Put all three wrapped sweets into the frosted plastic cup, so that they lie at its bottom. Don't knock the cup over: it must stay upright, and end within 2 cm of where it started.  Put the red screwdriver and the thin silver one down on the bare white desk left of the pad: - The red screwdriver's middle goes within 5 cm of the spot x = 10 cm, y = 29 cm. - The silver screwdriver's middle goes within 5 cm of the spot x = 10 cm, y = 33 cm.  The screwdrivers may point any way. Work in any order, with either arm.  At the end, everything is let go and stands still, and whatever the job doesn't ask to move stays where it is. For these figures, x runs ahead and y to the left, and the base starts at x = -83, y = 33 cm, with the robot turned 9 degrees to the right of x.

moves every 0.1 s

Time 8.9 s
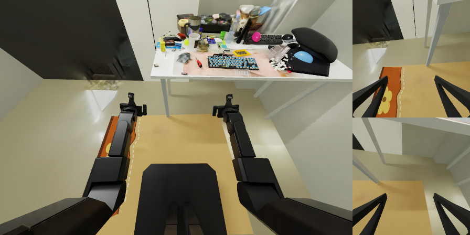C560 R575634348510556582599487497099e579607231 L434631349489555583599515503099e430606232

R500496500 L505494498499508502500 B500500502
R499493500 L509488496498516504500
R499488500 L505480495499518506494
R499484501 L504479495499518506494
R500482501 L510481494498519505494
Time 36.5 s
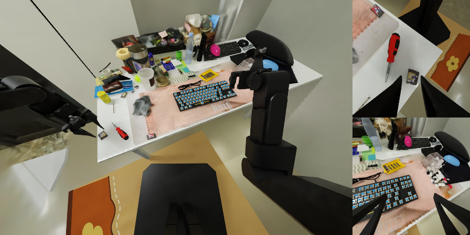C560 R580578343511556582599487496099e590602244 L420604286543587475450501414039e374512250

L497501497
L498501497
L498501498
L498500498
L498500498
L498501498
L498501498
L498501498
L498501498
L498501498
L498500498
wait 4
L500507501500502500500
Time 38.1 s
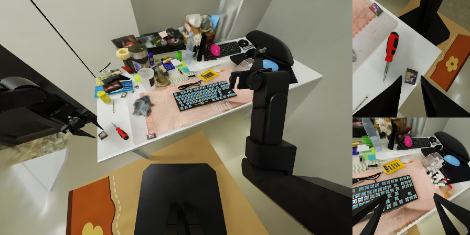C560 R580578343511556582599487496099e590602244 L419604286543587475450500413039e374512249

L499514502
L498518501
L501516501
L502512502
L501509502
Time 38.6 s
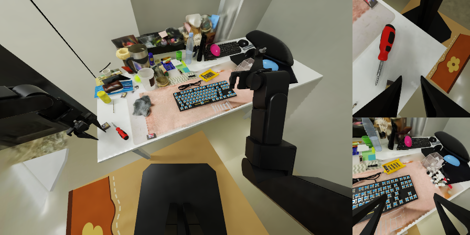C560 R580578343511556582599487496099e590602244 L418610285544586475451500413039e375514252

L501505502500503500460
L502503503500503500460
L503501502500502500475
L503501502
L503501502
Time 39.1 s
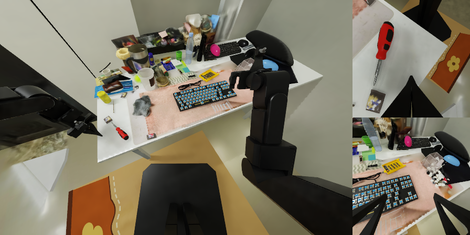C560 R580578343511556582599487496099e590602244 L417611285544586475450500414000e375515252

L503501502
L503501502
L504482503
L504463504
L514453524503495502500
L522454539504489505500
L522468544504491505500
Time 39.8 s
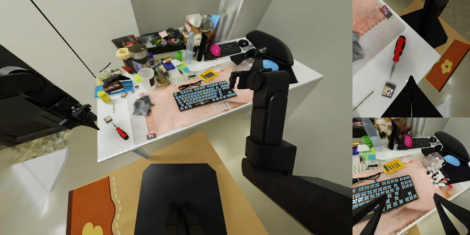C560 R580578343511556582599487496099e590602244 L421599288541587474458493410000e375511252

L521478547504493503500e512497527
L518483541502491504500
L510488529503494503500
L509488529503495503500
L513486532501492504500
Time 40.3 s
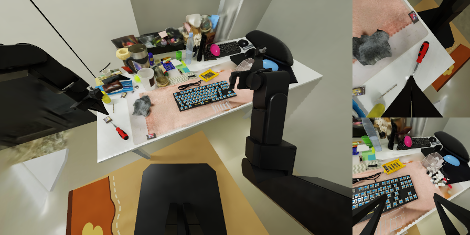C560 R580578343511556582599487496099e590602244 L430592305539590481472492404000e381509263

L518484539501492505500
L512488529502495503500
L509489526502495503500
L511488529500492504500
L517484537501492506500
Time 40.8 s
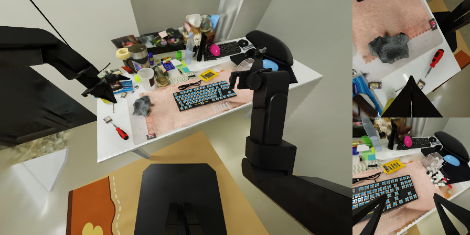C560 R580578343511556582599487496099e590602244 L437589318535592484485489402000e389504275

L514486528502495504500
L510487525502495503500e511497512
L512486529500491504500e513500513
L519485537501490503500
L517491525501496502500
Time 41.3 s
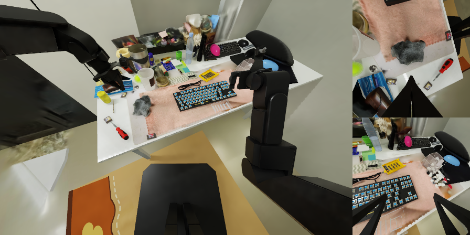C560 R580578343511556582599487495099e590602244 L445584331530595488498488401000e398501284

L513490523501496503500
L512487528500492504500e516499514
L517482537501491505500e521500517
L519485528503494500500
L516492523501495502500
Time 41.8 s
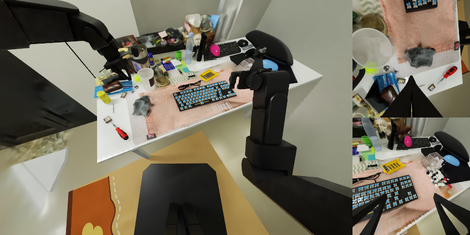C560 R581578343511556582599487495099e590602244 L451579343525596491511488401000e407501291

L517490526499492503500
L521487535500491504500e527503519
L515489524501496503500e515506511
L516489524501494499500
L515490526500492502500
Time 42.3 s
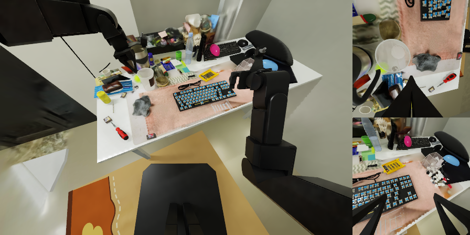C560 R580578343511556582599487496099e590602244 L456576355520598493524488404000e416502297

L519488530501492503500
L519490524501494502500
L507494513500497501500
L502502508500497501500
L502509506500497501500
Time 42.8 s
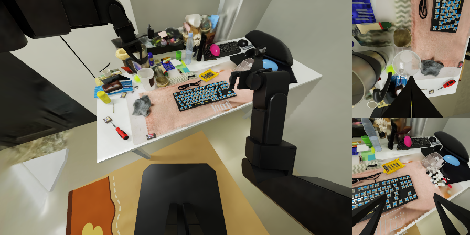C560 R580578343511556582599487496099e590602244 L462573363517598495532490406000e425501302

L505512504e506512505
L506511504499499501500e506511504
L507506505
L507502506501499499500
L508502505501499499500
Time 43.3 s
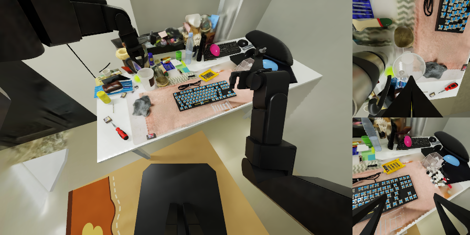C560 R580578343511556582599487496099e590602244 L462579365515599494535489407000e428506304

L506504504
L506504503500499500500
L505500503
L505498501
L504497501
